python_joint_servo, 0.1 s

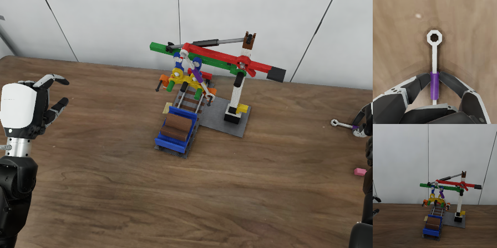R joints -47 -33 0 66 -68 -1 15, 610 -482 8, 5 0 -100, 98 -19 5, 11, tips -7 140 175, -4 171 170, -12 129 110, -34 125 105, -51 127 109. L joints -12 28 1 -6 52 4 4, 530 297 173, 68 -45 -58, 61 -9 79, 31, tips 53 130 170, 49 182 163, 41 132 105, 62 128 97, 78 128 96. Camera 170 -50 759, 46 6 -88, 12 -99 -1
right.servo_j([-0.814, -0.572, -0.002, 1.152, -1.180, -0.010, 0.270])
right.gripper.move(0.011)
right.move_thumb(-0.007, 0.140, 0.175)
right.move_index(-0.004, 0.171, 0.170)
right.move_middle(-0.012, 0.129, 0.110)
right.move_ring(-0.034, 0.125, 0.105)
right.move_little(-0.051, 0.127, 0.109)
left.servo_j([-0.204, 0.482, 0.018, -0.107, 0.901, 0.075, 0.063])
left.gripper.move(0.031)
left.move_thumb(0.053, 0.130, 0.170)
left.move_index(0.049, 0.182, 0.163)
left.move_middle(0.041, 0.132, 0.105)
left.move_ring(0.062, 0.128, 0.097)
left.move_little(0.078, 0.128, 0.096)

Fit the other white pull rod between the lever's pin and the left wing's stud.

right.servo_j([-0.764, -0.585, -0.018, 0.996, -1.174, 0.033, 0.372])
right.gripper.move(0.000)
left.gripper.move(0.036)
